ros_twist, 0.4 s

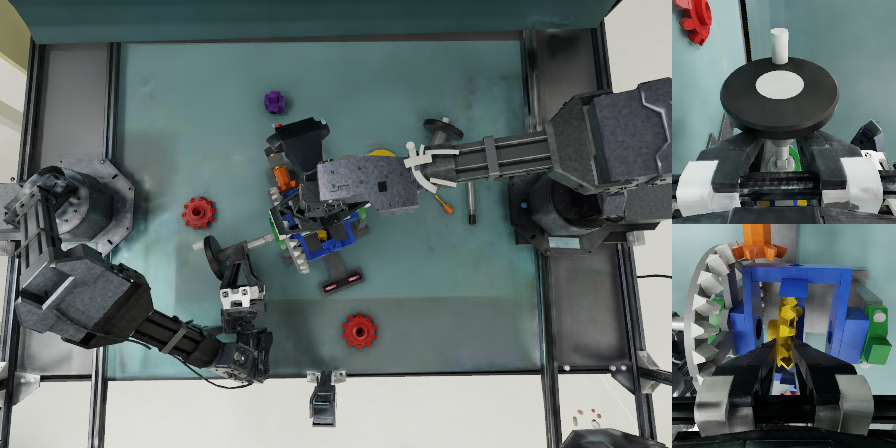R -39 11 129, -1 13 -99, 36 -92 -13, 13. L -91 145 92, 99 11 6, -6 -1 100, 21. Camera -161 -10 797, 16 -2 -99, -2 -100 2

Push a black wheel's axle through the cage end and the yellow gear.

right_twist: {linear: {x: 0.000, y: 0.000, z: 0.000}, angular: {x: 0.00, y: 0.00, z: 0.00}}
right_gripper: {position: 0.000}
left_twist: {linear: {x: 0.006, y: -0.024, z: 0.002}, angular: {x: 0.00, y: 0.00, z: 0.00}}
left_gripper: {position: 0.010}
